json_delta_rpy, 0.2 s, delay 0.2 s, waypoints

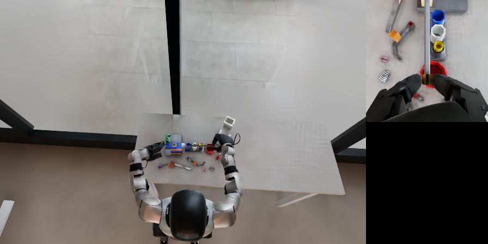R 393 -139 101, -3 49 -87, 100 7 0, 15, tips -11 72 126, -11 96 124, -47 42 59. L 372 151 130, 54 -84 2, 43 26 -87, 28, tips 7 66 124, 8 102 131, 45 42 56. Camera -99 14 1254, 48 3 -88, 6 -100 1

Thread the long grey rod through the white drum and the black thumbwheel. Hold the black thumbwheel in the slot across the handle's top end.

{"right": {"position": {"x": 0.7, "y": 0.3, "z": 0.6}, "rotation": {"roll": 0.0, "pitch": -0.1, "yaw": 0.0}, "grip": 0.02, "index": {"index_x": 0.0, "index_y": 0.1, "index_z": 0.0}}, "left": {"position": {"x": -0.5, "y": -1.8, "z": 1.9}, "rotation": {"roll": -0.8, "pitch": -0.1, "yaw": -0.2}, "grip": 0.16, "index": {"index_x": 0.1, "index_y": 0.3, "index_z": 0.1}}}
